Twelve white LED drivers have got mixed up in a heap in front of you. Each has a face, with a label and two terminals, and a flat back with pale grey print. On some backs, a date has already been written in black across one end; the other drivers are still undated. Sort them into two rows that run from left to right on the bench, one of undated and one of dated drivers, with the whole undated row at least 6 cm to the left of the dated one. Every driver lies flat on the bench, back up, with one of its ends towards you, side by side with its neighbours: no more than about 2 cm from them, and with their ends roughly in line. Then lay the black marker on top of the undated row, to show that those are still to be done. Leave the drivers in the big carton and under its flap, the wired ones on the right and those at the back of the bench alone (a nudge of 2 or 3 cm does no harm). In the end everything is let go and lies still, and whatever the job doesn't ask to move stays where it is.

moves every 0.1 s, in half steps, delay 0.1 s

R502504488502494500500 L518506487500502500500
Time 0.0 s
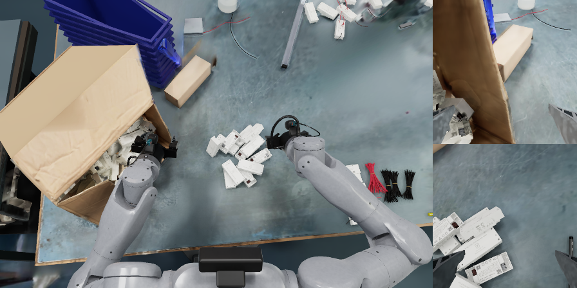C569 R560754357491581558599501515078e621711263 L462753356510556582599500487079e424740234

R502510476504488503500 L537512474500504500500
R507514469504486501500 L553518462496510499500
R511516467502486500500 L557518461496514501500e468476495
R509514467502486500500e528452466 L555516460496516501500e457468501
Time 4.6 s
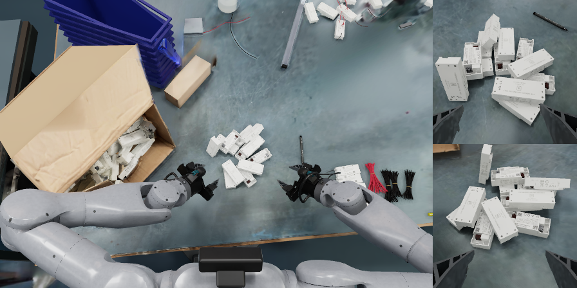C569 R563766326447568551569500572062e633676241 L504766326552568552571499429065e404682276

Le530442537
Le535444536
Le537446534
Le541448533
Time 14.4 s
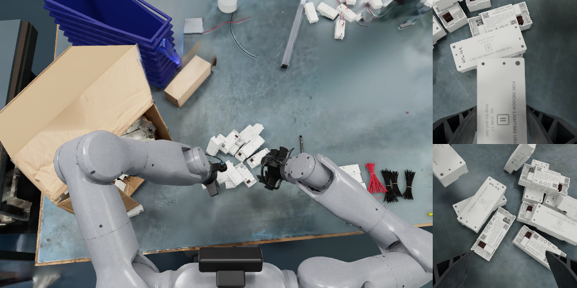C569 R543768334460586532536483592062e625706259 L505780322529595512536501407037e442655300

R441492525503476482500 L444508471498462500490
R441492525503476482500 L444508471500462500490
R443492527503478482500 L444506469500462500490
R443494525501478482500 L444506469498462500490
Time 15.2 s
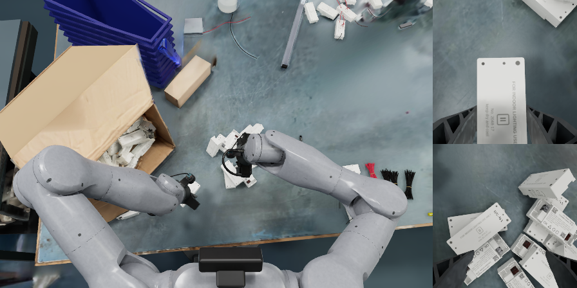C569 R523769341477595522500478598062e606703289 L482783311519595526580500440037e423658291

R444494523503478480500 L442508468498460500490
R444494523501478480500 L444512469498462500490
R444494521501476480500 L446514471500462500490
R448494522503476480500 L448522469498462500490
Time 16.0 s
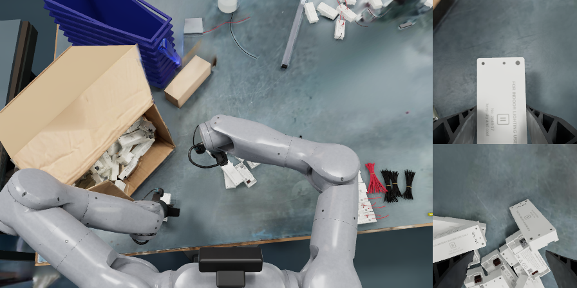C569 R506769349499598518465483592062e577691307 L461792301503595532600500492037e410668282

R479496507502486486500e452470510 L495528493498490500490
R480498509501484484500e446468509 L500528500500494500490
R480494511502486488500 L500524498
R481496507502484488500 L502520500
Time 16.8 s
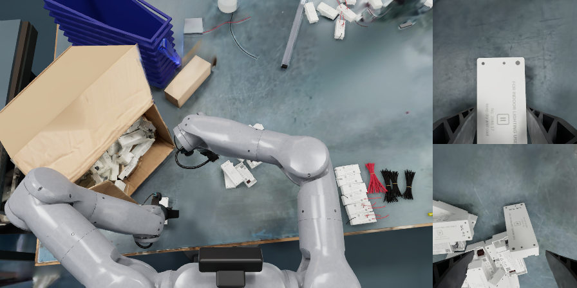C569 R500769351514597519444492583062e559684310 L459801300500595531600500500037e411677286

R487498506502486486500e452472496 L504508503
R486494510505482485500 L504504503502498500514
R487496506501480482500 L502500500502498500505
R489496504502488488500
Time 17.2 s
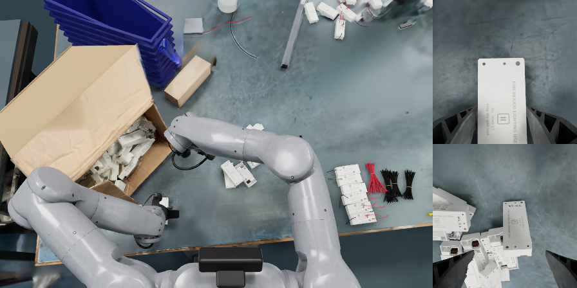C569 R499770352522595521435499576062e551680309 L459802300500595532600500501042e412678286

R491496503503496496500
R496498501e490490498
Re492490499
R497496504
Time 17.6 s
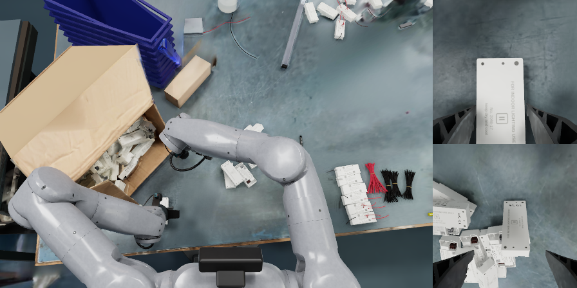C569 R498770352525594522432501574062e547680308 L459802300500595532600500501042e412678286

R498498502
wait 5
R503526509
R510554516
R516572515
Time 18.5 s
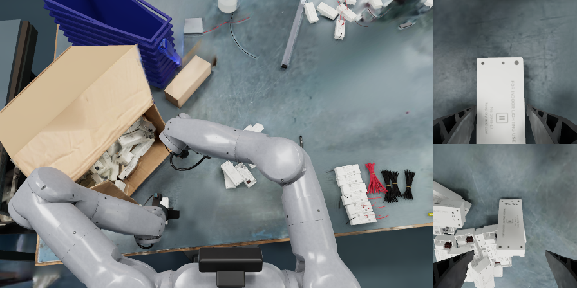C569 R498772354525594523432500573062e546681308 L459802300500595532600500501042e412678286

R516572513
R518572513
R518572513
R517566509
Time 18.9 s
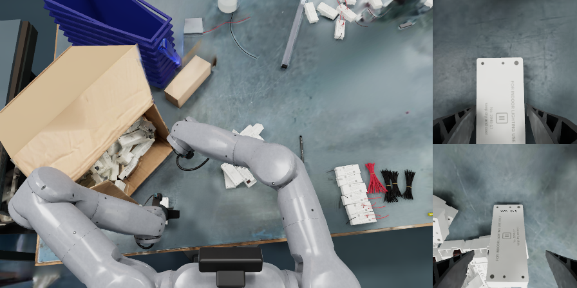C569 R501786358525594523432500573062e545690307 L459802300500595532600500501042e412678286

R515560509
R511544506
R508530501
R504516501500500500460
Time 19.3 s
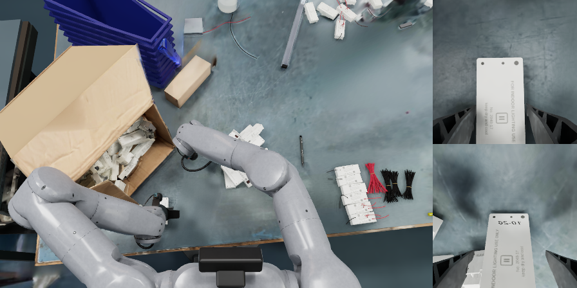C569 R504796360525594523432500573062e543697305 L459802300500595532600500501042e412678286

R502508500500500500460
R500502500500500500474
R500502498500500500485
R500502498500500500485
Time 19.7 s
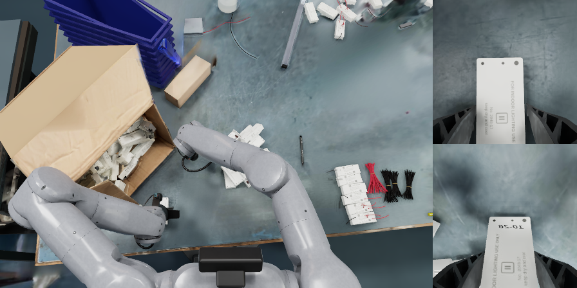C569 R504797360525594523432500573037e543698305 L459802300500595532600500501042e412678286

R500502500500500500485
R502480500
R502460500
R521430495
R536414488
R553414484
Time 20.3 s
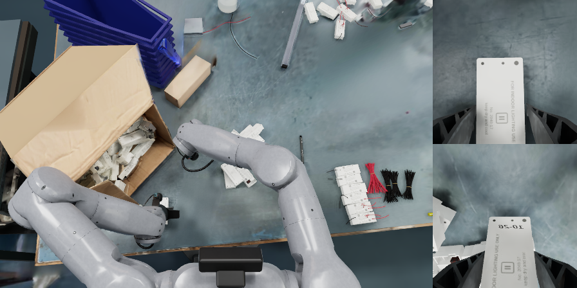C569 R505788357525594523431500573037e548691307 L459802300500595532600500501042e412678286

R560422481
R540454488
R516482501
R504498501
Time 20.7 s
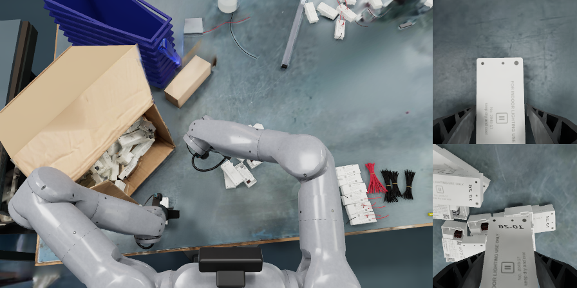C569 R514776354525594523432500573037e560680310 L459802300500595532600500501042e412678286

hold
Re496492499
R522500489503512509490 L500472500
R542502480509524518490 L500444500
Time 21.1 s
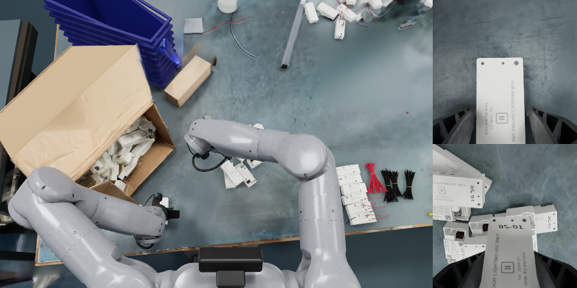C569 R514776354524594523433499574037e562680310 L460801300500595532600500501042e411677286

R561504474508532524490e611512490 L503436505500502500500
R565506472508532524490 L505438509498504500500
R566510468508532524490 L515452521498506500500
R564510466506532523490 L523462532500508500500
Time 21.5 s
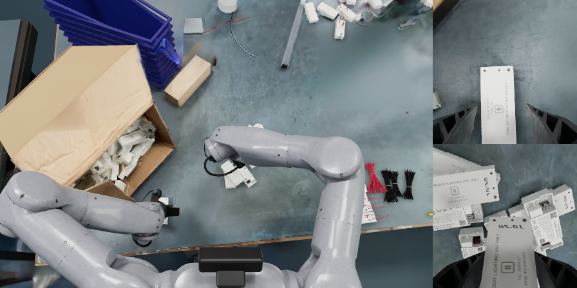C569 R524777349514595527451483585037e580681307 L461790301500595530600500499042e409668281

R564508466506532523490 L530472537500510502500
R564508466506532523490 L532476540500510502500
R566510466506532523490 L534480542500512500500
R566512466508532524490 L536484542500512500500
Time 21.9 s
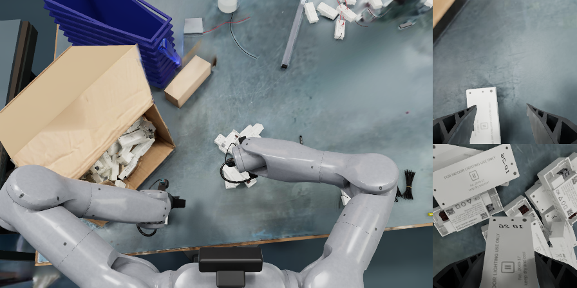C569 R536778343504595532474470592037e601687297 L467784307502596529600501492042e412664284

R567512464508534524490 L536486542500510500505
R569512463506534523490e577524411 L536486540500510500505
R571512465506532523490e570514408 L536488540500510502500
R568510467507532521490 L536488540498510502500
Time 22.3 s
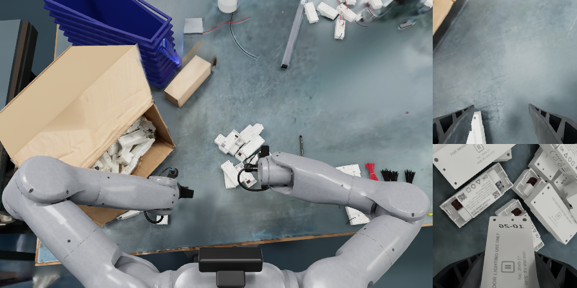C569 R547779337495592538501462592037e617694281 L474781315503596528599501485046e417662288

R569512465507534521490 L536490540498510500500
R569512463507532521490 L536490540500510500500
R571512461507532521490 L536490538498510500500
R571512463507532521490 L538488539498510500500
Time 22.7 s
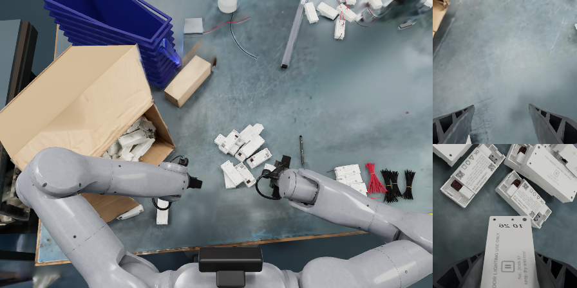C569 R559780332489588546528458586037e627694263 L481779323505596526598501478046e424660293

R573512463507532521490 L536488540500510502505
R573510465509532520490 L536488538498510502505
R573510465507532519490 L536490538498510500500
R569512461505532519490 L538488541500510500500
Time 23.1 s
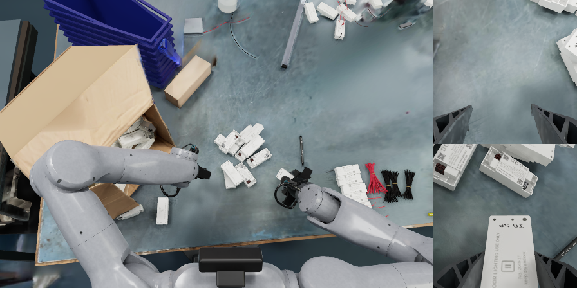C569 R571781326485582556554460574037e632688248 L488776331506597524596501471050e430659297

R571510463507532519490 L536490538498510500500
R569512461507532519490 L538488539498510500500
R573512463507532519490 L536490538498510502500
R573512463507530519490 L538490539498510500500
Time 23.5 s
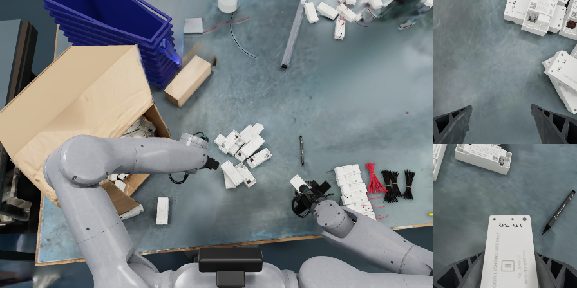C569 R583782320485575564575466557037e633681238 L495774338507597523593501464050e436659300

R573512463507532519490 L536490538498508500505
R573512463507532519490 L536488538498508500505
R569514465507530519490 L538488539498510500500
R569518465507530519490 L536490538500510502500
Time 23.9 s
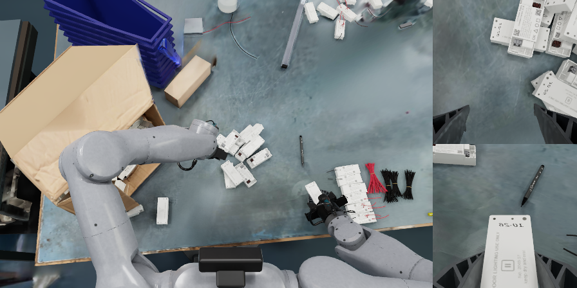C569 R595784314488568572590477537037e633676234 L502772346509598520591501458055e443659302

R566524466507530519490 L533490536500510502500
R564530466507530519490 L533490532498510500500
R547542471507530521490 L528492529498510500500
R532548477507526519490 L525494522498508500500
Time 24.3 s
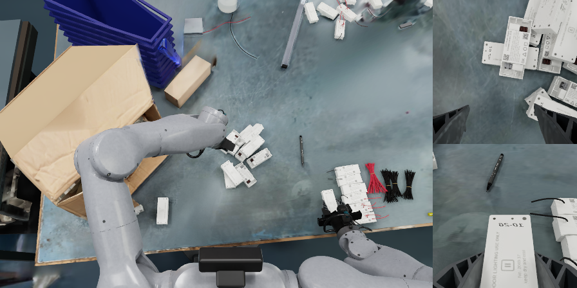C569 R608788308495561579599491513037e633677234 L508769353509598519588501452055e450661305

R512536486504514513490 L516498513
R503534492501506506490 L512498512500506500505
R500532498501504504490 L512498512498508502505
R498532498 L513498510498506500500
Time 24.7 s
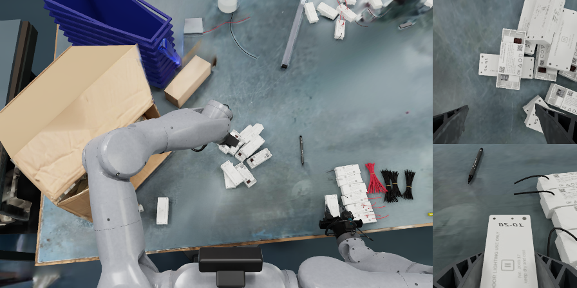C569 R612795306499559581600499502037e633683239 L511769356510598518585501448058e453662306

R498526498 L513498510498506500500
R500520498 L511498508498506502500
R500518498 L513498508500506500500
R502514498 L511498506498508500500
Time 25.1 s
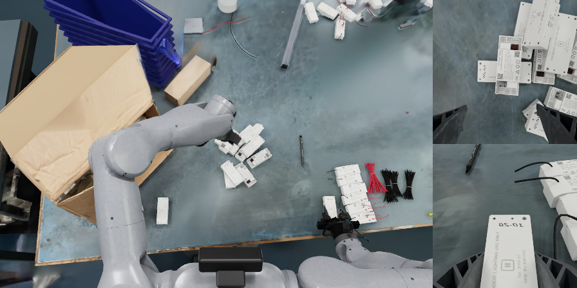C569 R611800306499559581600500502037e633687242 L513768359510598516583501444059e456663306

R502512498 L507498507498508500500
R500510498 L509498508e522492500
R500506498500502500514 L509500506498506500500e526490500
L505498509497510504500
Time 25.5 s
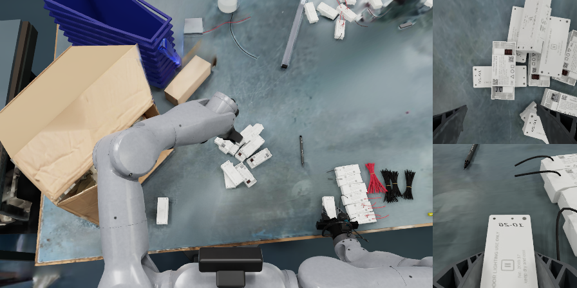C569 R611802306499559581600500501038e633689243 L516768360512598515580499440059e458663306

L501498508
R500502498500500500492
R500502498500500500491
R500502498500500500494
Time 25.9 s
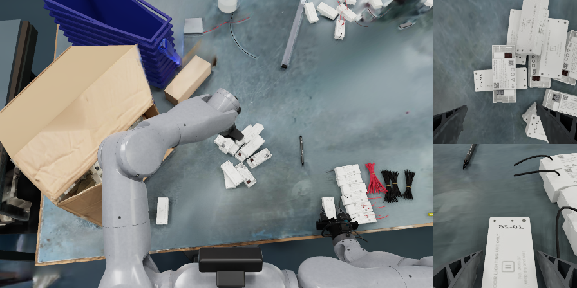C569 R611802306499558581600500501044e632690243 L516767361511598514578500437059e461663306

hold
hold
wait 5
R502472500 L504524503
R500444500 L507546505
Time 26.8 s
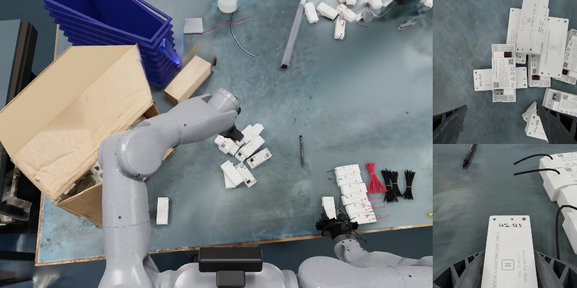C569 R611802306499558581600500501041e632690243 L516767361511599513578500437059e461663307

R503432507501498504500 L510560504
R501434508500498510500 L509560506
R500444512501498516500 L509562506e532538505
R491452515502496523500 L509562506e534538504
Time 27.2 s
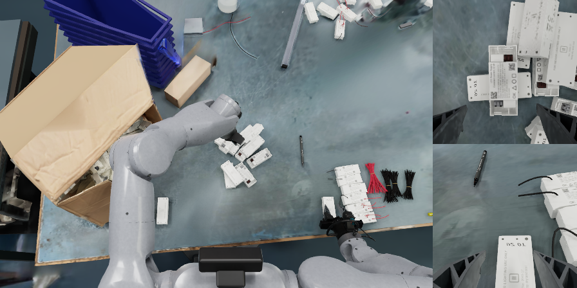C569 R610791305494560580600506502041e633679236 L518779362511599513578500437059e465672308

R487458518500494524500 L507560507
R485460520500494524500 L507562507
R484462522502496523505 L505552507
R482464521500494522505 L505542505
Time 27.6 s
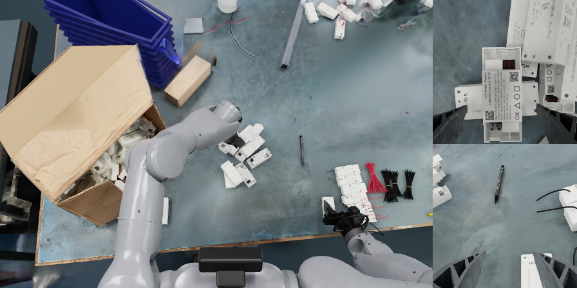C569 R606783308480558579597525506042e633674231 L519791364511599513578500437059e471680308

R480464523500494524500 L503528505
R484464526502496525500 L504522501
R480468523502494525500 L502510502502500498464
R480468523500494522500 L502504502502500498464
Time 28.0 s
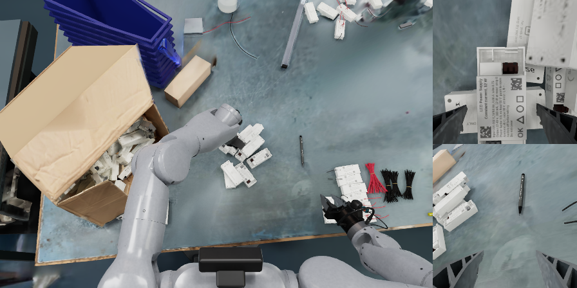C569 R601777312466553578590543510045e632673229 L520797364511599513578500437053e473686308

R478468523500494522500 L498500502500500500477e508494499
R478466525502494525500 L498498502500500500486e510492500
R478468523500494524506 L498474502502500502486
R474470524500492524506 L500448502500500500486
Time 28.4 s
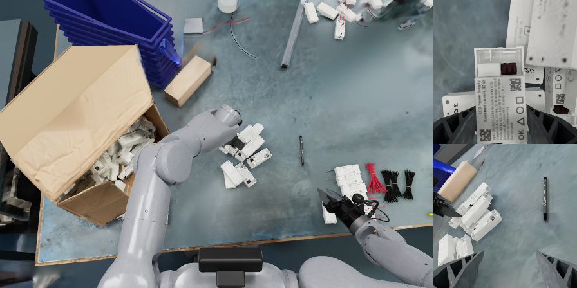C569 R596771315454547576580558512046e632673230 L520797364511599513578500437038e474684308

R474468524502494527505 L508428501496500489490
R474468524502494527500 L512424498491498480490
R474470524500492524500 L522430489488498476490
R474470524500492524500 L531434483488498472490
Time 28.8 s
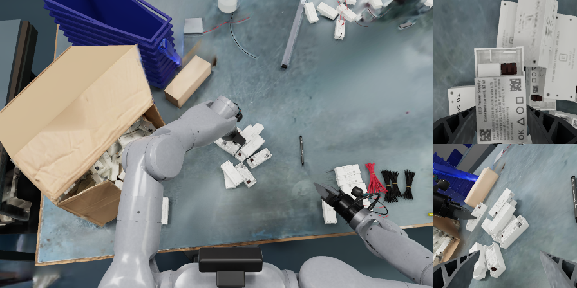C569 R591766319443538573567573515052e633676232 L522784363520598508577490437038e469676308

R474468524502494525500 L540442476486498471490
R472468524502494527500 L545446475486498471490e482474497
R472470522500494526500 L550450470486498471490e486478498
R472470522500492524500 L546454469488498474490
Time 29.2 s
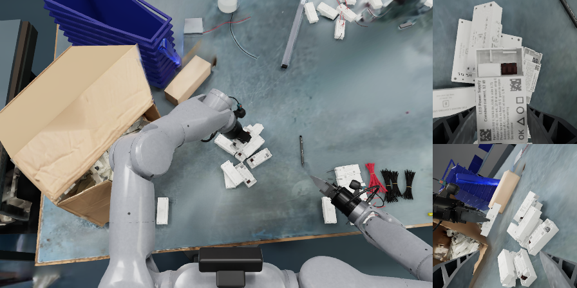C569 R586760323434526570552584517052e633679235 L531773357539592498574467441038e464671308

R474470520502492525506 L548456469488498474490
R478472521502494527506 L552456468486498471490
R479478517500494526505 L552458468486498471490
R482482513500492526500 L552460466486498471490
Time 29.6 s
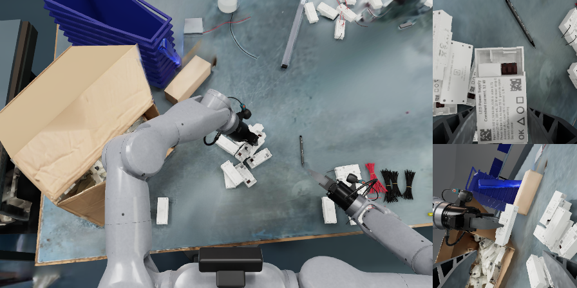C569 R581755327427513567534592519057e633683240 L541764350556582490566448446038e460669308

R484484512500492526500 L548462467484498471490
R486486510498494526500 L543466473484498473490
R485488508498494526500 L536472478486498473490
R487490506498494524500 L534472479486498471490
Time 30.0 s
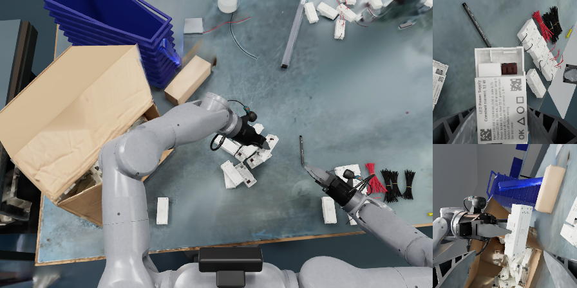C569 R579751329423499564515597519059e632687245 L550757343571568482555431453038e458672308

R489494504498492524505 L527476482486496471490
R491494505500492526505 L525478486486496471490
R493498503499496516500 L522482487486498471490
R494502501 L520484491486498473490
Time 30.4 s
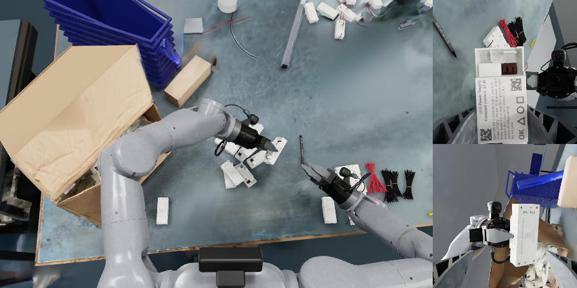C569 R577749330422486561498598519063e631692250 L556752339584550477539417461038e455678308

L511492496490498484490
L509492497492498485490
L511486496491498478490
L509492497492498485490
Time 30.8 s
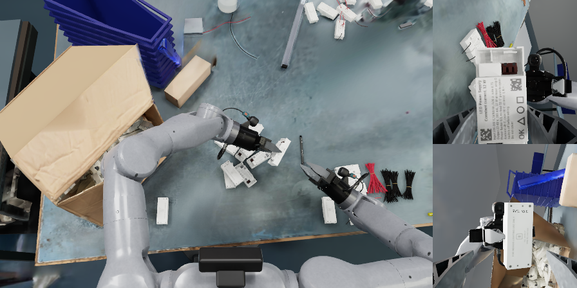C569 R576750330422486560497598519063e631693251 L558750337590536475527409468038e455684308

L508494499490498484490
L510488500489498480490
L509496495491498482490
L509492495491498480490
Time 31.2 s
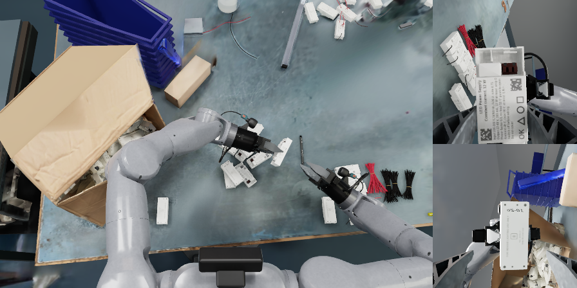C569 R576749330422486560496598519063e631693251 L560749337594522474516404475038e456690308

L509490495488498476490
L506496499492498485490
hold
L502494502
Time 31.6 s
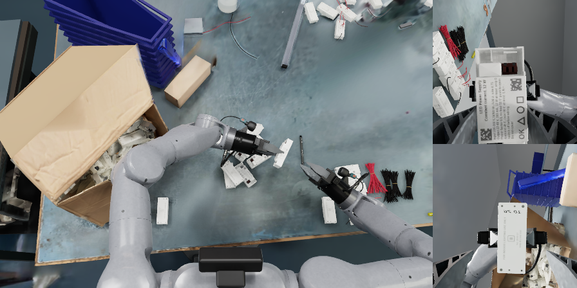C569 R576749330422486560496598519063e631693251 L561748336596510473505402481038e457696307

L502494502
L502494502
L502494502
L502494502
L502496502
L502496502
L502494502
L502494502
L502496502
L502496502
L502494502
L502494502
L502496502
L502496502
L502494502
L502494502
L502496502
L502496500
L502494500
L502496500
L501496504
L501496504
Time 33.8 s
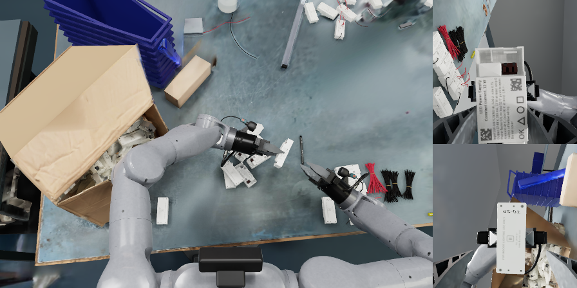C569 R576749330422486560496598519063e631693251 L561748336596509473504402481038e457696307

L502496502
L502496500
L502496500
R477498517498500500495 L502496500
R454494533498502502495 L502496502
R441486541499500504492 L502496502
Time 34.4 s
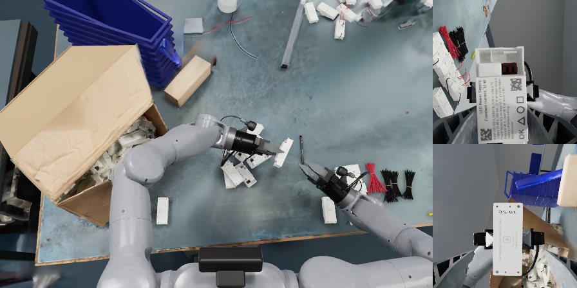C569 R574750332422487561497598517060e631693252 L561748336596510474504402481038e457696307

R441488541497500504494
R445486542
R447486538
R468488523502498500468
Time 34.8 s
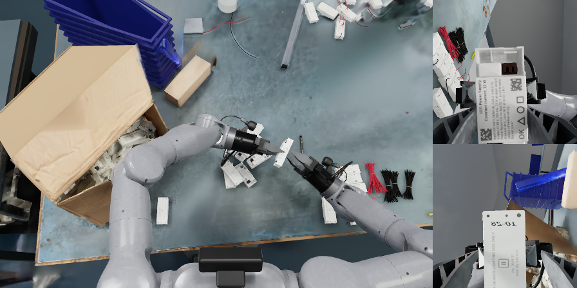C569 R563748340423487562495599515054e629696256 L561748336596509474504402481038e457696307

R487494508502498500468
R500498502502500498481
R500500500500500498485
R500500500500500498485
